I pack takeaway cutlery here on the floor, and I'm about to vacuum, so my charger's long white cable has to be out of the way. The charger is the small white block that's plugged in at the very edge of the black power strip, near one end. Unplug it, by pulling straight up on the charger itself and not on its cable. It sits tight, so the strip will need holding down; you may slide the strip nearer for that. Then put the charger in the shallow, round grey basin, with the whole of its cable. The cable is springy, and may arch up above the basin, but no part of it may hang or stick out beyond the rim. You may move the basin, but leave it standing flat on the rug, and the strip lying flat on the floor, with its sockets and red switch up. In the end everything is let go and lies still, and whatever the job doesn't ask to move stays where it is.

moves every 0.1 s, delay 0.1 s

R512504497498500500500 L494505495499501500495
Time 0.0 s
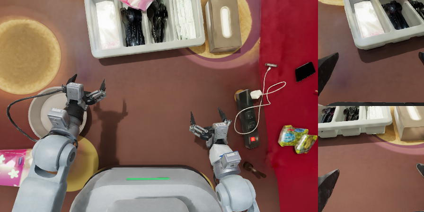C587 R554677253488559580599501515102e581598110 L452674284514558580599497485101e419619136

R523509493496499499500 L488510489497503501495
R534512491494499498495 L482514485496504502481
R535513490493500499495 L481515484496504501483
R535512491494500498500 L482515485497503501488
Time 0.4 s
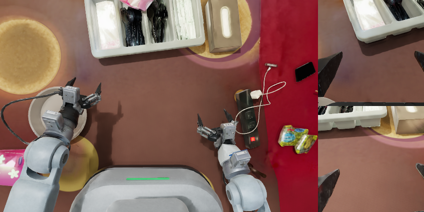C587 R563680250487564576599502516100e585596110 L448678280517561577598498480089e414616134

R534512490494499498494 L481515485497503502482e477484497
R535513489494499499495 L482515484496504501484e475483499
R537513490494500498500 L481515483496504502489
R527510492496500498500 L486511488497503501500
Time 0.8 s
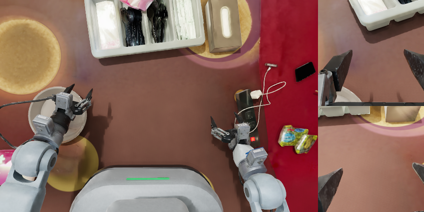C587 R576685247487570570599501517094e591593112 L441683274520565573597498475068e406610133

R525509492496500499500 L487511488497503501484
R530512490494500499500 L484512487497503501485
R537513490493500498500 L481516484496503502489
R527509493496499499500 L485512488497503502500
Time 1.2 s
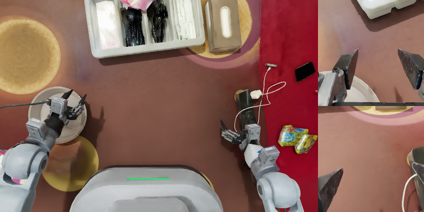C587 R587689243488575565599501517093e596591113 L435688269523569569595498470053e400605133

R527509493496499499493e517492507 L486511488498503501484e486488501
R531512490494500499493 L483513486497504501485
R537514490493500498494 L480517482496504502490
R525510493496500499500 L485511488497502502500
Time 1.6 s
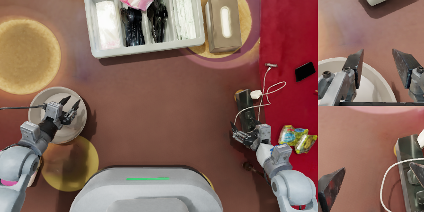C587 R599693240488580559598501518088e603589116 L430693264526572565594499465038e395601133

R525511496496500499500 L485512487497503502484
R528515495495500499500 L483514484497504502484
R533515496495500498500 L478517482496504503489
R528516497495500499500e518498516 L481515483496504502484
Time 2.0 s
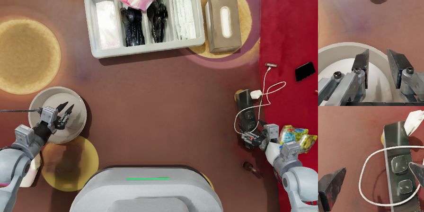C587 R609698238489584553598501519086e608588120 L423698258527575561592499460023e391597134

R523515500496500499500e516499516 L483512487497503502486
R517513500 L486511488498503502491
R512511500498500500500 L489509490498502501500
R508508500 L492507493
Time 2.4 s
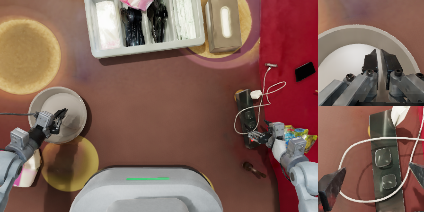C587 R618704237490586550598500519086e613588125 L418703253528578556590500456006e388594135

R507506501 L494505495499501501494
R505506500498500500500 L495504495499502501494
R506506500e508497508 L495504495
R505504502e508497508 L495505495
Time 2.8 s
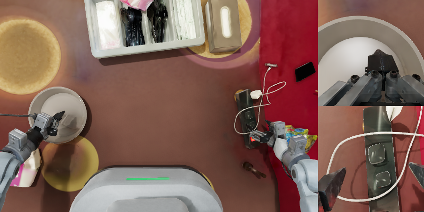C587 R621706237490587548598501519086e614589128 L415704251528579555589500454000e387593135

R506506500 L495505494499501501500
R506506500499500500500 L495505494
R504504500 L497503496499501500500
R502501500 L499502497
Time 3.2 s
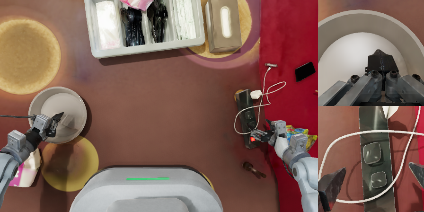C587 R623708238491588547598500519086e616588130 L413706250528579554588500453000e386592136

hold
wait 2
R499507503 L503507500
R498514507 L506513500
R497524512500500500494 L511522501
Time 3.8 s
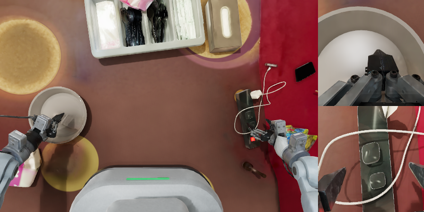C587 R623710238490588547598501519086e616590131 L414708249529580553588500453000e387593136

R496530515500501500494 L513528502
R496532515499501500494 L517528502
R497530515 L517526502
R498522513 L522516503
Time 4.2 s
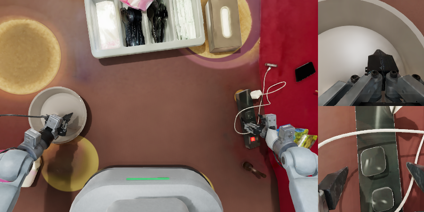C587 R622721244490588546598501519080e615598138 L420718249528580553588500453000e391600139

R498516509 L524509504500501500500
R499509505500500500460 L530502505500503500500
R499504502500500500460 L534499506501505500500
R499502500500500500460 L538498506501507500500
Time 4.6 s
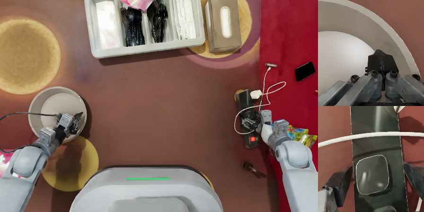C587 R621727247491588546598501518064e614603143 L430722250529580552587500450000e394605140

R499501500500500500460 L540499505500508499500
R499501500500500500460 L529498505500505499500
R494501500500500500460 L528498505500505500500
R490501499 L533499505501507500500
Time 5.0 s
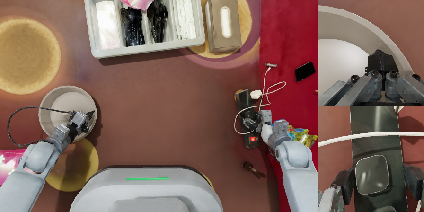C587 R621727247491588546598501518058e613603143 L442722251534580549582500443000e396608143

R490501499 L530497504501506499500
R482501497500498501490 L529498503500506499500
R473501496 L532499505500507500500
R475501496 L529498504500506499500
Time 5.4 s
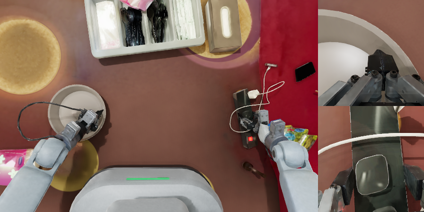C587 R617727247491588546598500519058e612604142 L453722252538580546577501436000e397611147

R471500496500498501490 L530498504500506499500
R466500495 L532499505500507500500
R469500496 L529498504501505499500
R469500497500497501490 L526499503501505499500
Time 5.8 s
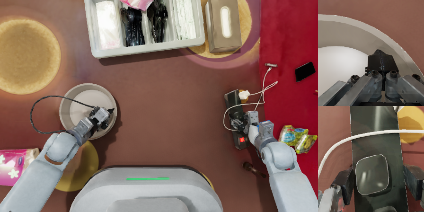C587 R606727246490588546598501520058e610605139 L465722253542580543571500430000e399615151

R467500497500495500490e499500499 L527500503500506500500
R463500498500495501490e500500500 L529499504500506500500
R463500498500495500490 L525498504500505500500
R462500499500494500490 L523499503500505500500
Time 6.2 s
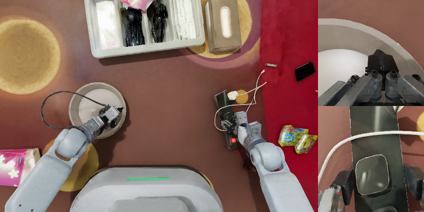C587 R594727245488588546597500526058e608606138 L476722254545580539565500424000e402618155

R457500499500493501490 L524499503500505499500
R458500499499493501490 L520499502500504499500
R459499499499494501490 L514499502500503500500
R458499500500494501490 L511499502500503500500
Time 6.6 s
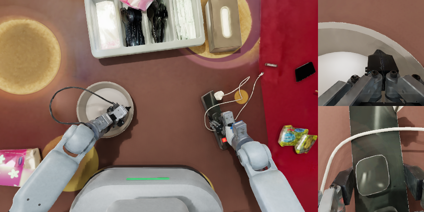C587 R580727245484588544594500534058e607607139 L484722255548580537561500421000e404620158

R473499500501496501490 L507499501
R474499500500496501490e502502506 L503496501
R469499501500494500490e501504509 L501492501
R459499500500493501490 L501489501
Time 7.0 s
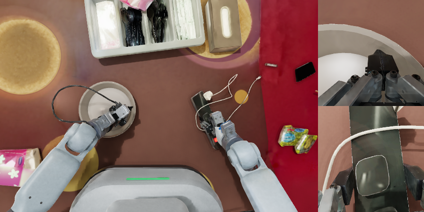C587 R568727245481588543592500540058e606609141 L486721255549580535559500419000e404621160

R459499500500494501490 L498484500
R460499501500494501490 L496479500
R463498501501494501490 L496477501
R463498501501494500490 L499476500
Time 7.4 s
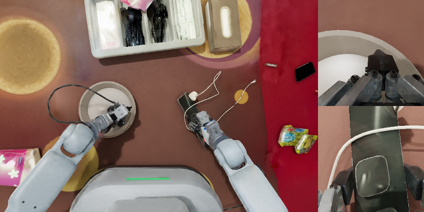C587 R553727245477588541588501548058e603613144 L485714255549580535559500419000e401619158

R462498501500494500490e496509512 L501476498501500499500
R463498500500494501490e497508513 L502478498
R463498500500494501490 L506481495502498497500
R465498502501494500490 L512483493503497496500
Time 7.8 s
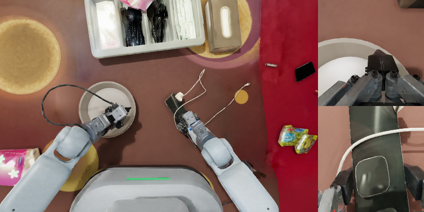C587 R540727244474589538583501555058e601616147 L485706254550579537559500419000e399616156

R467498502501495501490 L513486491503498496500
R482498502 L508491496502499498500
R487498503501498500490 L507493496502498498500
R487499503500497500490e500503510 L510491495502498497500
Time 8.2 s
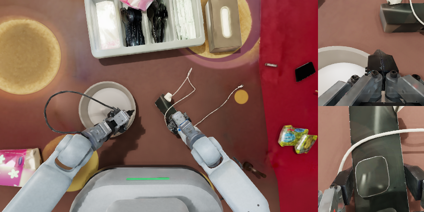C587 R529727244471588537580501560058e598619150 L489701251552575541562500421000e400615151

R484499502e500504511 L512492493502498497500
R488499502501498500490 L509492496502498498500
R491499502 L507494496
R491499501 L506495497501499499500
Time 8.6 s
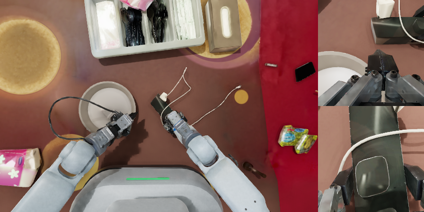C587 R525727244470588536578501563058e598620153 L493698249553573544564500423000e401614147

R492499501500499500490 L506495497502499498500
R493499501e502501507 L507495496
R493499501 L506496496501499499500
R495499501500499500490 L505496498
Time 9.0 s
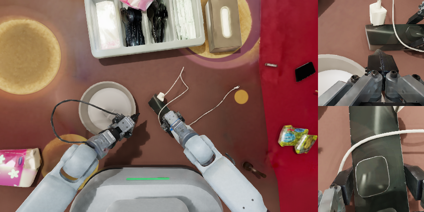C587 R522727244470588536577501563058e597621154 L495697248554571546564500424000e402614145

R497499501 L503498498
R498499501
R498499500
R498499500
